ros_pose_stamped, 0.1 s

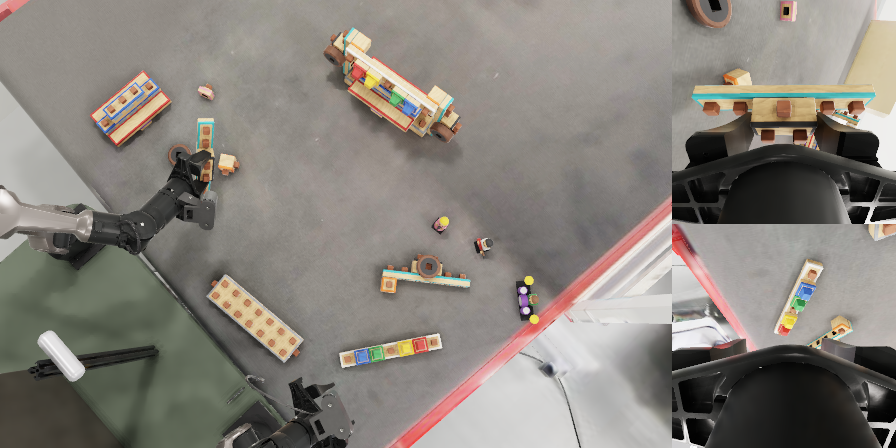R 197 -348 213, 55 -12 -83, 23 97 1, 71. L 309 181 159, 76 22 -61, 54 31 78, 63. Camera 304 -226 1498, 10 10 -99, 74 -68 0
right_pose: {position: {x: 0.1969, y: -0.3478, z: 0.2132}, orientation: {x: 0.113, y: 0.949, z: -0.028, w: 0.294}}
right_gripper: {position: 0.0714}
left_pose: {position: {x: 0.3095, y: 0.1813, z: 0.1587}, orientation: {x: 0.482, y: 0.757, z: 0.332, w: 0.291}}
left_gripper: {position: 0.0632}

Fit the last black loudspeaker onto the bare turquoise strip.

right_pose: {position: {x: 0.1969, y: -0.3476, z: 0.2132}, orientation: {x: 0.114, y: 0.949, z: -0.027, w: 0.294}}
right_gripper: {position: 0.0719}
left_pose: {position: {x: 0.2945, y: 0.1819, z: 0.1492}, orientation: {x: 0.571, y: 0.688, z: 0.369, w: 0.255}}
left_gripper: {position: 0.0497}
